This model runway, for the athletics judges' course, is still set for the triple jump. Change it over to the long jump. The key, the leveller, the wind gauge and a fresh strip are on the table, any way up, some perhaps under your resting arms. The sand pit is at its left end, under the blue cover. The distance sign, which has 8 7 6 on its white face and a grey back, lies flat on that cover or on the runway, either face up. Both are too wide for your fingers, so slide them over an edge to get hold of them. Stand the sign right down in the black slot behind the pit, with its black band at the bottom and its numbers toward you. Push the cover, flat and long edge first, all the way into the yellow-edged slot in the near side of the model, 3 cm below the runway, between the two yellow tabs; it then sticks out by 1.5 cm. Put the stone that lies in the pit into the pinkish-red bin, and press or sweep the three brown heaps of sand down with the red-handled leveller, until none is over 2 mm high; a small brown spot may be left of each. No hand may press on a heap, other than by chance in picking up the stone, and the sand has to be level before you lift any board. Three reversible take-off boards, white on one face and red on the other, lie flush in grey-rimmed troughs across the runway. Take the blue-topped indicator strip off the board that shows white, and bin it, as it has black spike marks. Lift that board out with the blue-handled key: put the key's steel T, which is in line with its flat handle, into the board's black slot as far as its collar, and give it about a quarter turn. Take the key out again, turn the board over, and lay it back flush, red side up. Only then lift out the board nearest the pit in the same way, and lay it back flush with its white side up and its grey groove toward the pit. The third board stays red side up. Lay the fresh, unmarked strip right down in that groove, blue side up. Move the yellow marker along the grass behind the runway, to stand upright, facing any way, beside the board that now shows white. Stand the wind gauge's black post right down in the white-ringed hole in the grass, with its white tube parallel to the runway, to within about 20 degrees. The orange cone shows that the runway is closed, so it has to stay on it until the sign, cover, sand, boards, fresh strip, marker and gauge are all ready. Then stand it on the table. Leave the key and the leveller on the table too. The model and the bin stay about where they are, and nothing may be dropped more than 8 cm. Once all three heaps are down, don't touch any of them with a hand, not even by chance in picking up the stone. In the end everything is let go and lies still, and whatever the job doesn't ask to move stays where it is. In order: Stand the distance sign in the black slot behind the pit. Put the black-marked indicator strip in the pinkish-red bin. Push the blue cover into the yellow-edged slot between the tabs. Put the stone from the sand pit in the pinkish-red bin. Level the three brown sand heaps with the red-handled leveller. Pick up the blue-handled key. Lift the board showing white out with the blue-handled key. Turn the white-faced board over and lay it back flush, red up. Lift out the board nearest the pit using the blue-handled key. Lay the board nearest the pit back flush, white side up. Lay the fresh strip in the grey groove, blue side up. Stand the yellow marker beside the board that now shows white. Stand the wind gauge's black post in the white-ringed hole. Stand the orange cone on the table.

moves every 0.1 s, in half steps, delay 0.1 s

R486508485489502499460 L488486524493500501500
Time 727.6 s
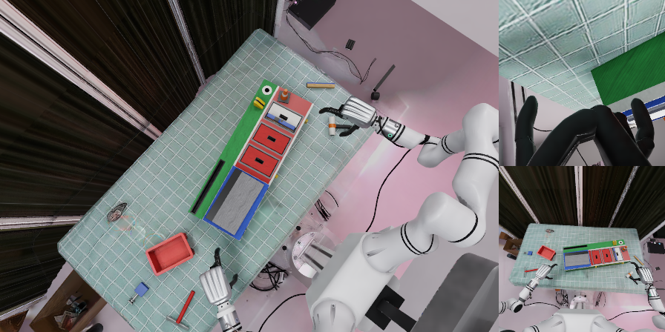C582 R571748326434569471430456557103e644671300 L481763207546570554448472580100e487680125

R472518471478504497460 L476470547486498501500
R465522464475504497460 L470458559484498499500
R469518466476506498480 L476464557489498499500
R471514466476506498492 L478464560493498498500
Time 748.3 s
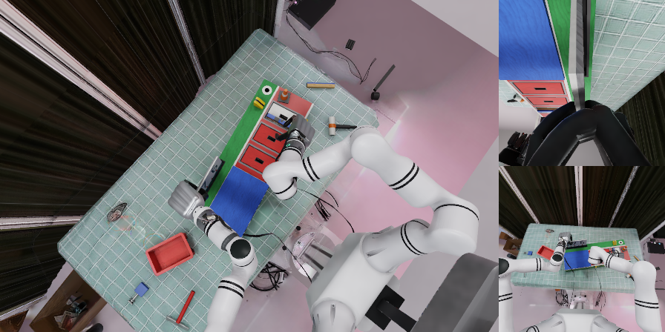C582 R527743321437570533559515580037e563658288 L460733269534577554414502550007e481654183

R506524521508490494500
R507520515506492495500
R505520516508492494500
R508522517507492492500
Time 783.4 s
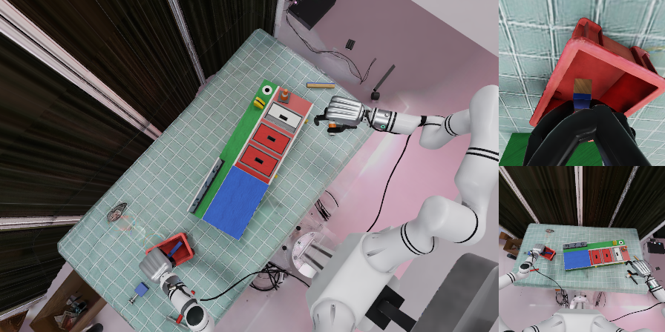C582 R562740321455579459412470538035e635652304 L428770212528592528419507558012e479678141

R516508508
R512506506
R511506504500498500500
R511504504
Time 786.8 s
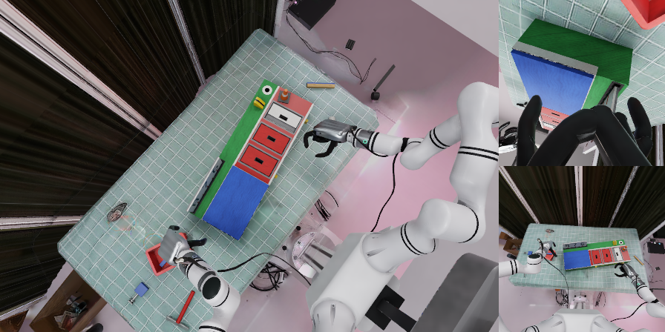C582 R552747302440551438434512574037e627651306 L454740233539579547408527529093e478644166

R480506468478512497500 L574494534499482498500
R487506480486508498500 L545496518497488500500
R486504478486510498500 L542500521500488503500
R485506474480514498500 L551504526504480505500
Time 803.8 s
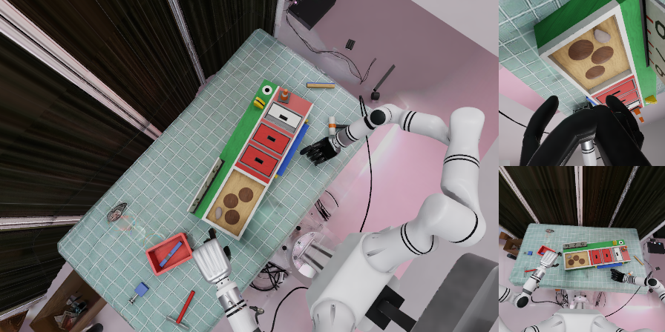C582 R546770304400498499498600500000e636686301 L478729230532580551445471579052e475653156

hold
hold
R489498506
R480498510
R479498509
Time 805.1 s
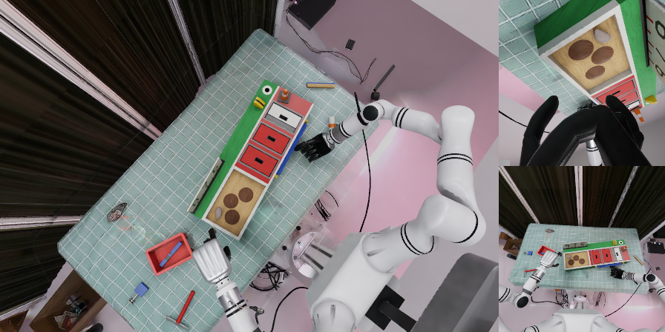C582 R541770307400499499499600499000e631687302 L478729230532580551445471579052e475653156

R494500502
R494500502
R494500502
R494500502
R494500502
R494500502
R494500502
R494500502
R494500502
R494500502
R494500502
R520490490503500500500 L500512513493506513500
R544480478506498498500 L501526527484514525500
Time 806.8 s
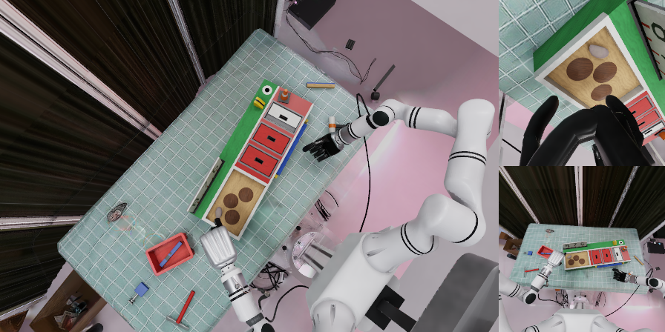C582 R549765307400508494507599514000e635673304 L479737237514593534464473589051e476657169

R520482532536482482500e477430513 L505530536482514529500
R520482532536482482500e476434508 L505530536482514529500
R522484531536482482500 L508530537484516528500
R519484531536482482500 L505530536482516529500
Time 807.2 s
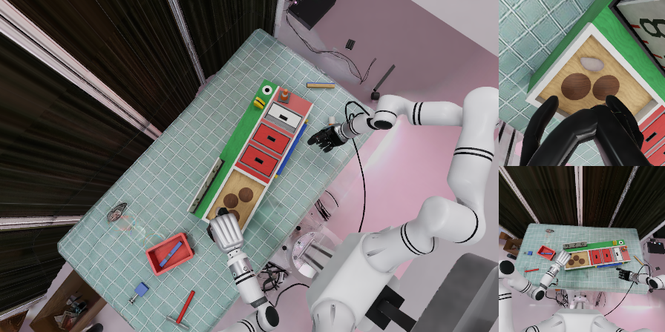C582 R553762313403523489517591538000e631660306 L479743244496598521480479596051e480661181

R520484532536482482500 L507534535482516529500
R520484532538482481500 L507534535482516529500
R521486534538482481500 L506534534482516529500
R519486534536480482500 L506532534481516530500
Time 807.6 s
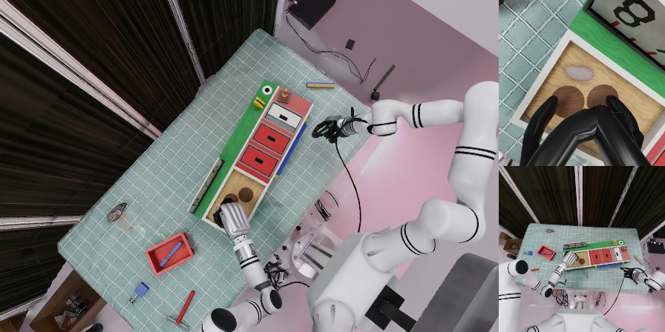C582 R556759319408538487522576561000e626652307 L480749251476597510494488599051e485665192

R515486532537480486500 L507534532481516530500
R511486527537478489500 L509534534482516529500
R509486518535474493500 L505522519489508516500
R510488513532472495500 L505508506
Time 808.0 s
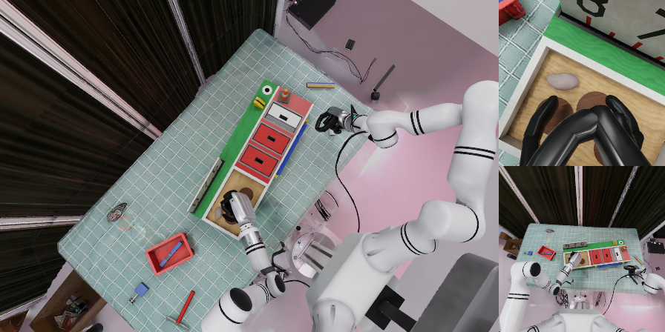C582 R558756325414548484517556581000e626652307 L481755257459591502505500600051e491668199

R509490508529470498500
R509490508527470499500
R510492503526470498500
R510492503526468498500
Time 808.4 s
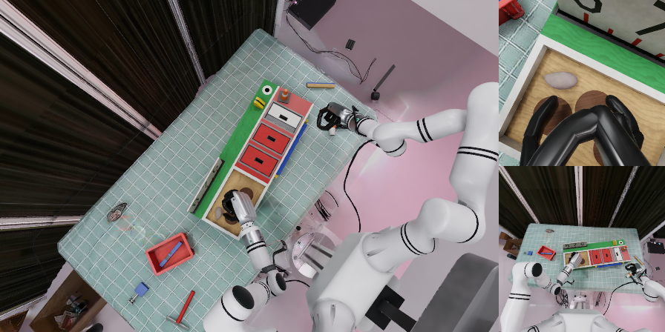C582 R560753326419553476499539592000e631654306 L481755257459591502505500600051e492669200

R508490501526468500500
R510490500524468502500
R509490495523466500500
R508490497523466500500
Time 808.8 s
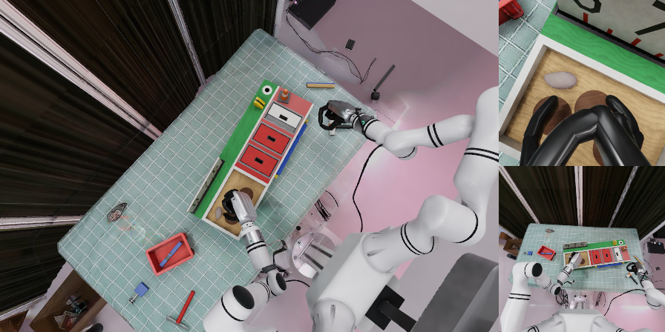C582 R561751326425558468477523595000e638656303 L481755257459591502505500600051e492669200

R509488498524466502500
R510488500527466502500
R509490498526466500500
R508490497524468502500e534506476
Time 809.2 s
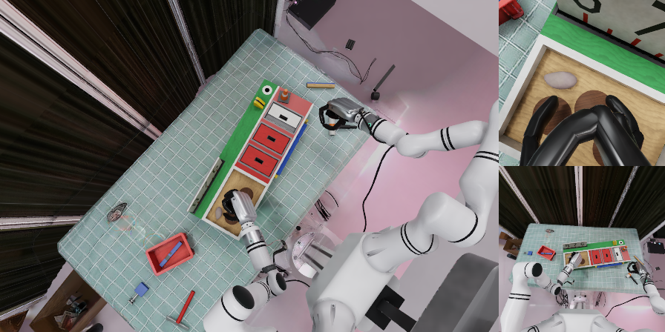C582 R563749326432562462457508590000e646658299 L481755257459591502505500600051e492669200

R508488497524468502500
R509490495524464502500
R508490497524464502500
R513494497526466500500
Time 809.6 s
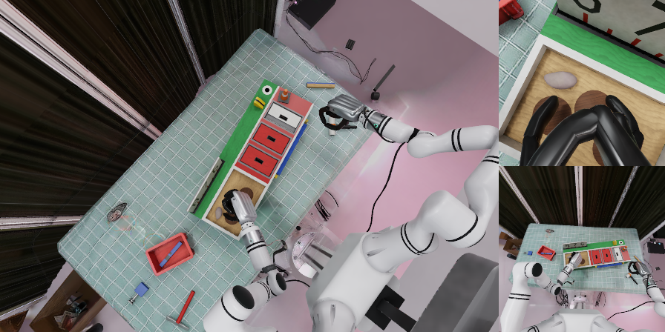C582 R564746325439567457438494578000e653659294 L481755257459591502505500600051e492669200

R510492497526466500500
R512492499527464499500
R509490498528466501500
R510490497526468500500
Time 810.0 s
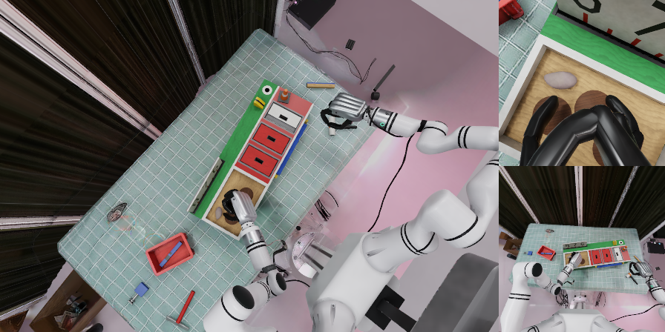C582 R566745325448573456422481560000e657661291 L481755257459591502505500600051e492669200

R505492496517476502500
R504492499518476501500
R506490498520474502500
R506490498517478502500
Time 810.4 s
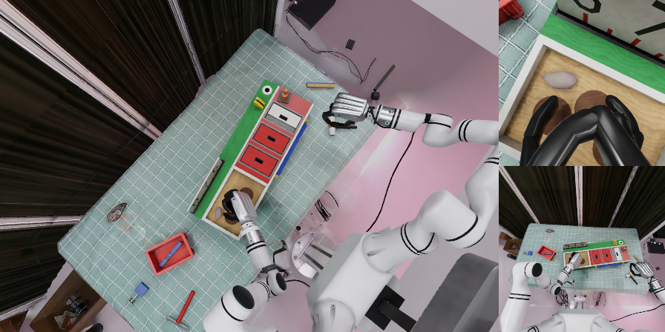C582 R567743324455579458413472540000e654660293 L481755257459591502505500600051e492669200

R502496499508488501500
hold
hold
hold
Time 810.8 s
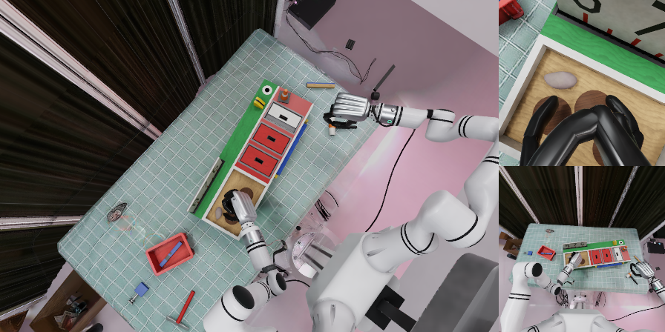C582 R567742324457580458411471535000e653660294 L481755257459591502505500600051e492669199

hold
L486508485
L475514474
L468516469
L477514480
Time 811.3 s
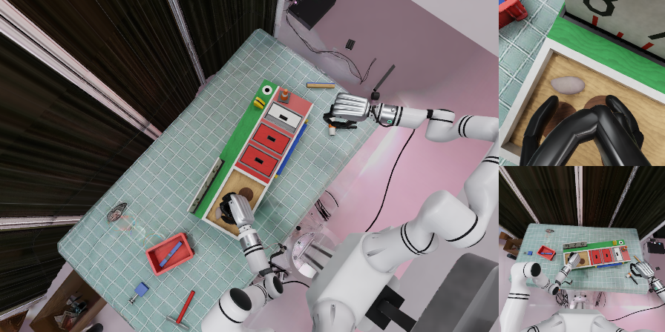C582 R567742324457580458411470534000e653660294 L478757254460591502505500600051e490670198

L482516486
L487516490
L494512492
L496512495
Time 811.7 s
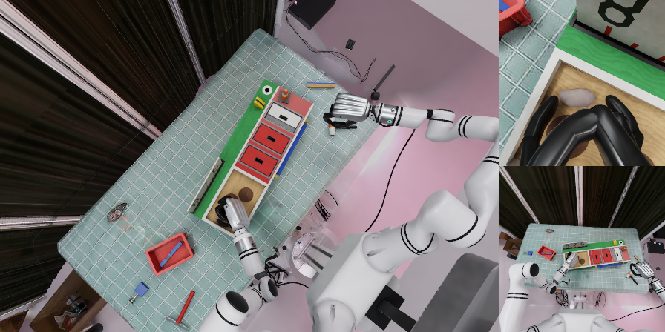C582 R567742324457580458411470534000e653660294 L475760251459591502504500600051e489672196

L496514498
L496516498
L499516498
L498516497
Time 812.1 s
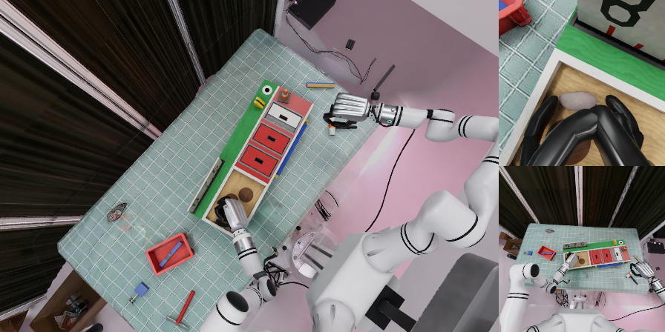C582 R567742324457580458411470534000e653660294 L474762251459591502504499600051e489674195

L498510497
L499504498497502500460
L499504498497502500460
L500502500500500500464
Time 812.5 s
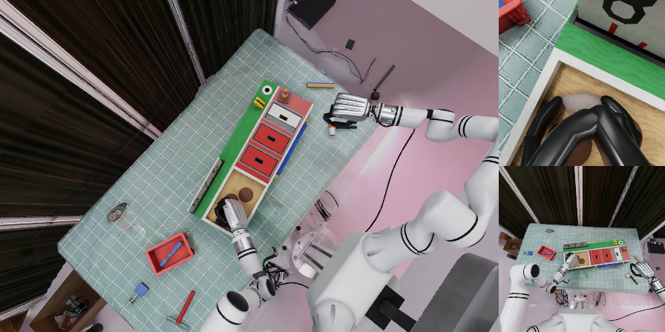C582 R567742324457580458411470534000e653660294 L474763251459591502505500600041e489675195

L500502500500500500464
L500502497500500500464
hold
hold
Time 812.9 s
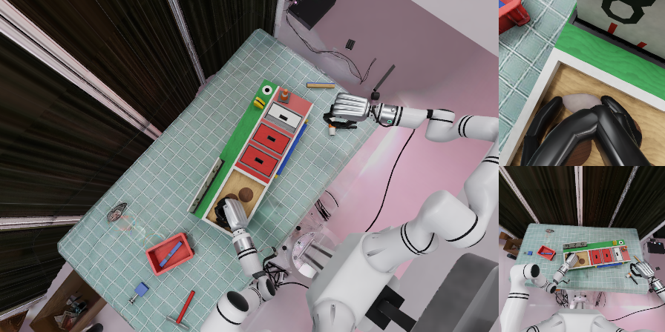C582 R567742324457580458411470534000e653660294 L474763251459591502505500600041e489674195

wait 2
L500476497
L500450497
L491424482487500500490
L484416459473500498490
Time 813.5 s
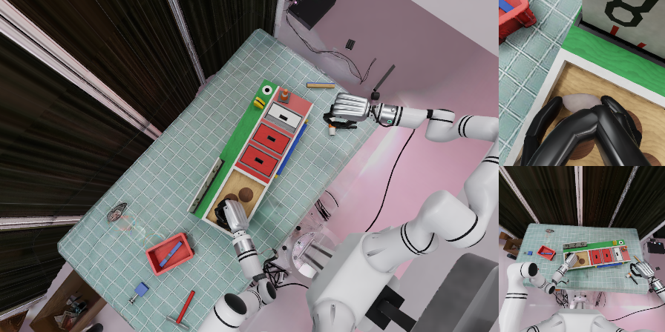C582 R567742324457580458411470534000e653660294 L474756248460592497505505600041e488664194

L472430451473500498490
L465448449476502498490
L465462449476502498490
L457474455480504500490
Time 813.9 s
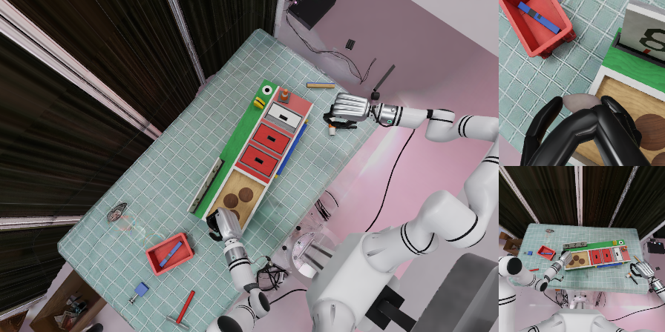C582 R567742324457580458411470534000e653660294 L469746237462590480506524597041e487643189

L450488458486504501490
L442498451486504501490
L440506458488506501490
L438514462492508503490
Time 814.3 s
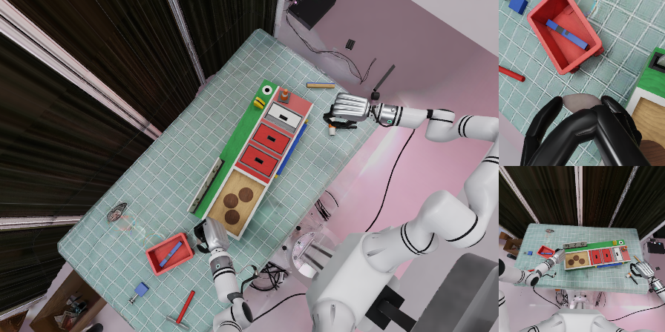C582 R567742324457580458411470534000e653660294 L460745229462588473509533594041e486636182

L439520464492508503490
L463512478495504504490
L461514482498504504490
L452524481501508504490
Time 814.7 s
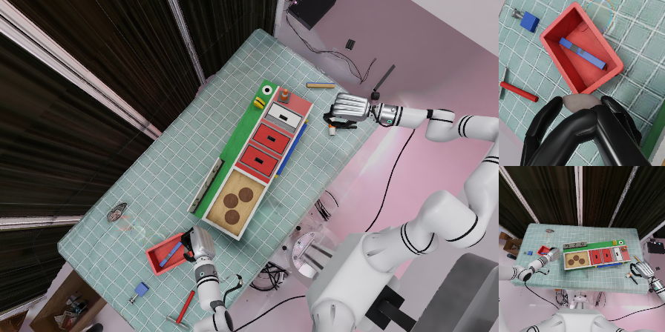C582 R567742324457580458411470534000e653660294 L449749223460587471512537592041e482639174

L439532471499508506490
L468520485501506504490
L467520490502508509490
L454528490505508509490
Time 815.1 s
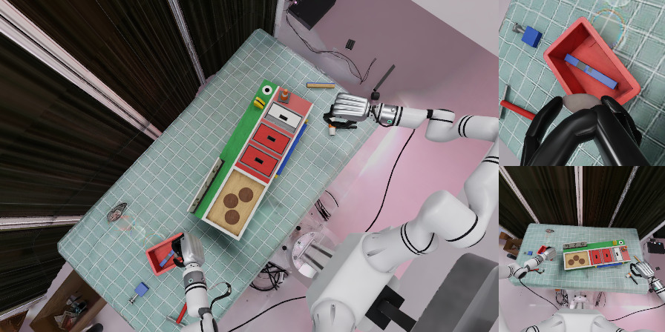C582 R567742324457580458411470534000e653660294 L441754218456585472515538591041e479645170

L444534480503508510490
L466522489503506508490
L478522494503506508490
L478526497505506509490
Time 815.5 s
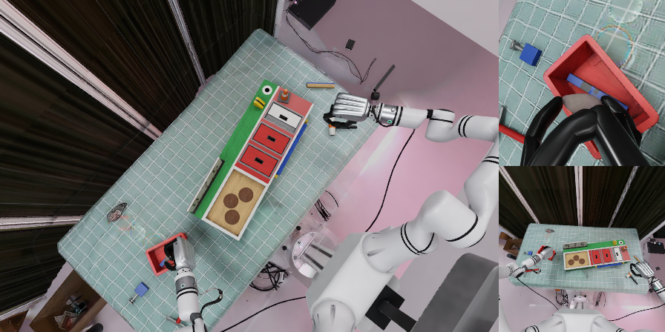C582 R567742324457580458411470534000e653660294 L431760214449582476516537591041e476655166

L478528494503506508490
L483524498502504506490
L486516501504504505490
L494514502
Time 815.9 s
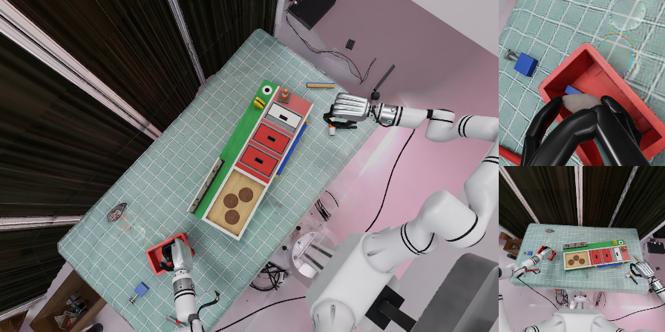C582 R567742324457580458411470534000e653660294 L428765213445581478517537591041e475661165

L498512501
L501512504
L501510504
L499508506
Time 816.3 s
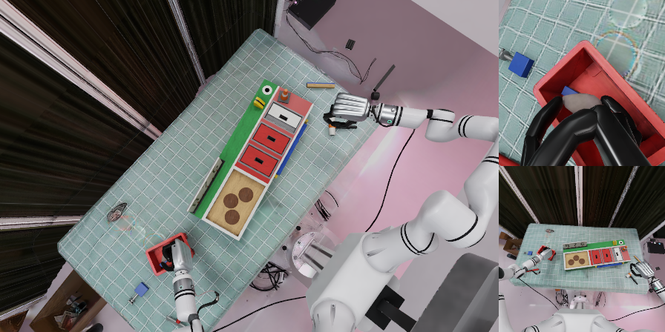C582 R567742324457580458411470534000e653660294 L427768212445580478517536592041e475665165

L499508506
L499506506
L502502506
L501498507
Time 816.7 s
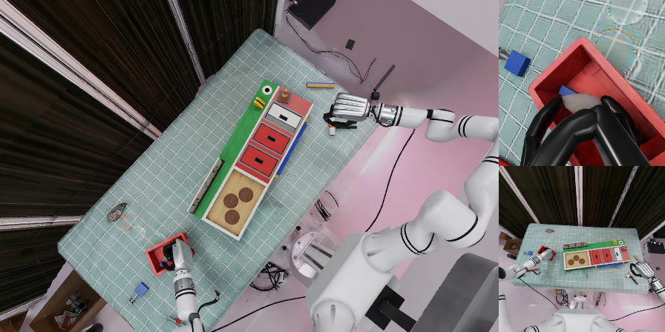C582 R567742324457580458411470534000e653660294 L427771212445580478517536592041e476667165

L499496506
L499496506
L499496506
L499496506
L499496506
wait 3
L500498500500500500524
L500500500500500500524
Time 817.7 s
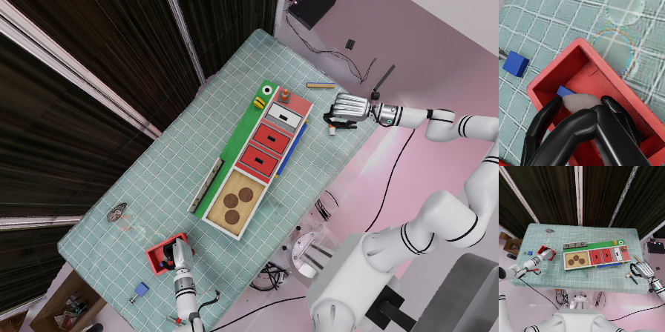C582 R567742324457580458411470534000e653660294 L427770213444581479517536592042e476667165

L500500500500500500519
L500500500500500500506
hold
hold
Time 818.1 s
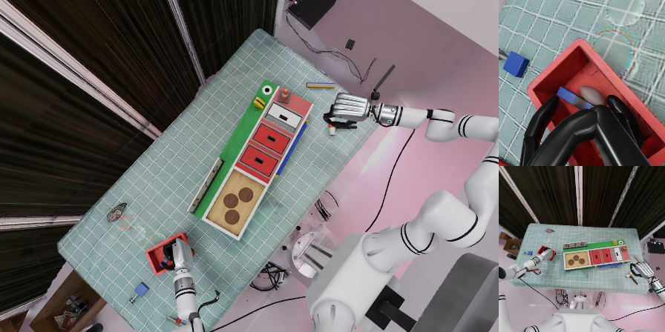C582 R567742324457580458411470534000e653660294 L427770213444580479517536592052e476667165

hold
L515472509
L528442516
L520444497504486499482
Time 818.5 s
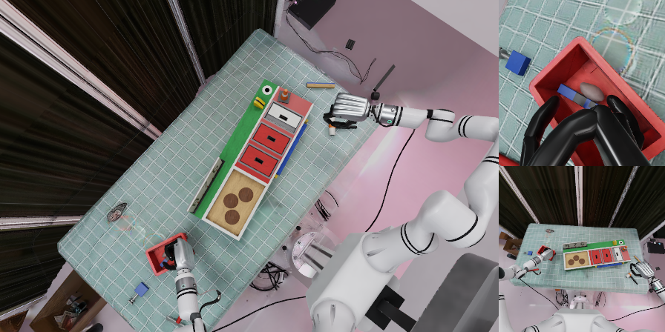C582 R567742324457580458411470534000e653660294 L431765215444580480518536592052e475663164

L507464467507474499482
L503488442512464496491
L500492434515460496500
L500498429515460496500
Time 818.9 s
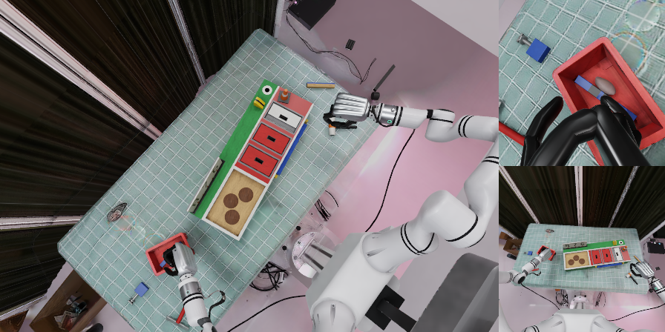C582 R567742324457580458411470534000e653660294 L432760208448582475502530595041e475658161

L500500432515460496500
L499502430513460497500
L500504432513460497500
L503506432515460496500
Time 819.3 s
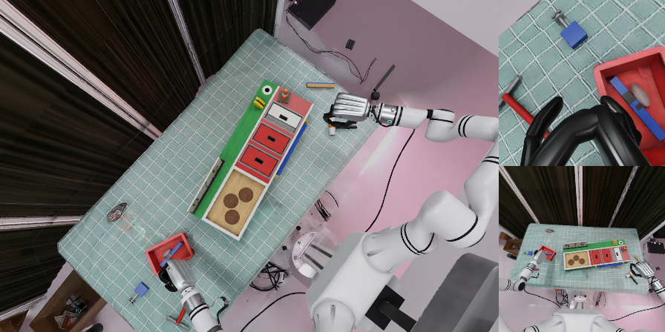C582 R567742324457580458411470534000e653660294 L431760193459586470472520594041e475661154

L503508432515462496500
L503510432515462496500
L503512432513460497500
L501514433513460497500
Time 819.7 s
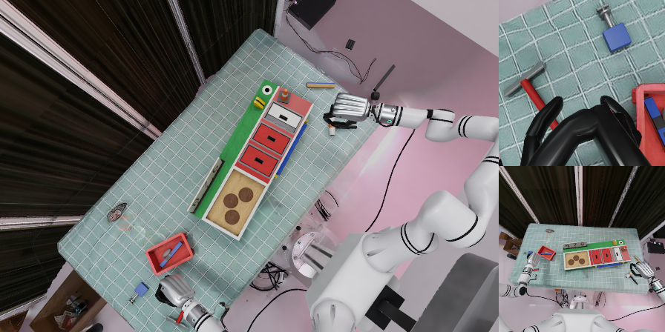C582 R567742324457580458411470534000e653660294 L431761181467589469451512586041e476666149

L503516432515462496500
L503516432513462497500
L502516430513462497500
L501518439513464497500
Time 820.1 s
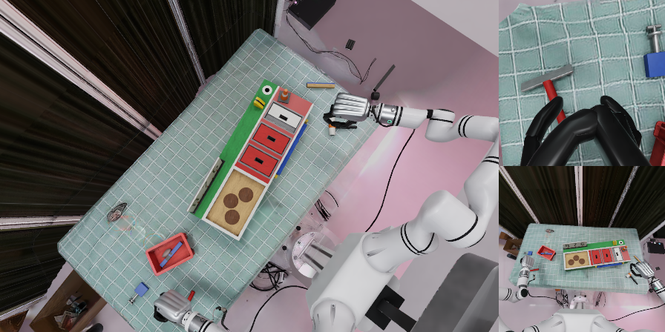C582 R567742324457580458411470534000e653660294 L431763168477593471430505571040e477671144

L500516444509470498500
L502514458509476498500
L502508476504486499500
L501508482504488499500
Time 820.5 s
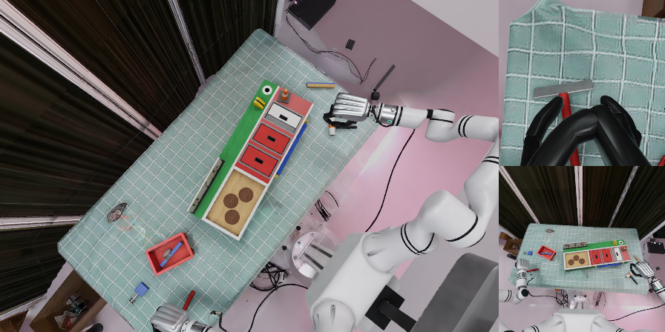C582 R567742324457580458411470534000e653660294 L431766158484595473417502556040e478674140

L501508482504488499500
L502508476504488499500
L502508480504490499500
L502506483502492499500
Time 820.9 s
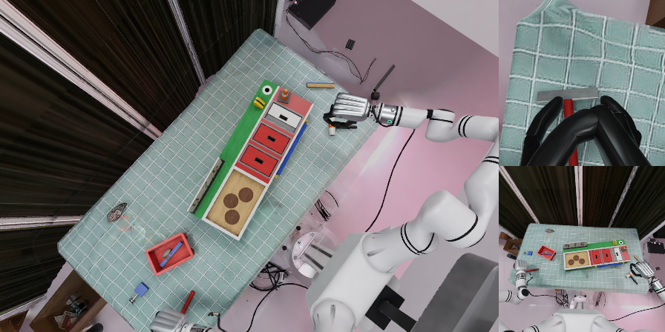C582 R567742324457580458411470534000e653660294 L431767155486596475413500549040e479675139

L502506486502492499500
L500506487502492499500
L502506486502492499500
L501504489503494500500
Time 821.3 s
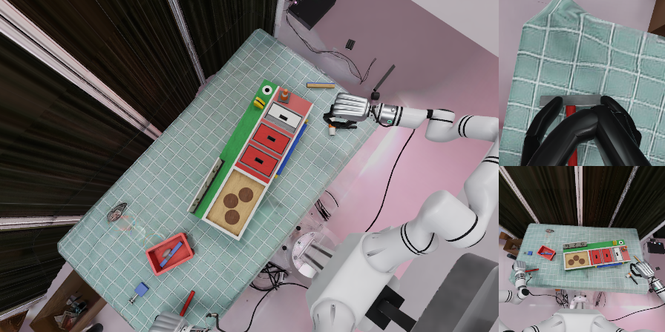C582 R567742324457580458411470534000e653660294 L431768153488596476411500545040e479676139

L501504492
L500502497
hold
hold
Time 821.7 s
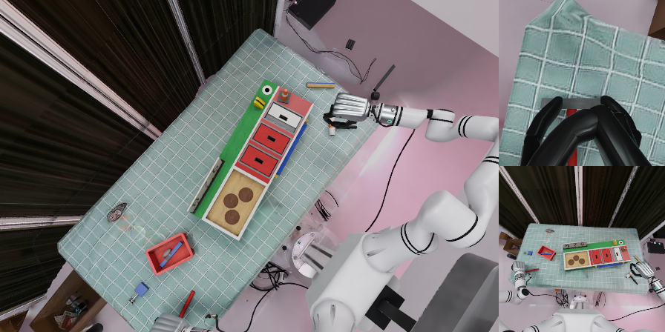C582 R567742324457580458411470534000e653660294 L431768152488596476410500544040e480677139

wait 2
L515516516
L526528530
L530532535
L520526525
L513524517
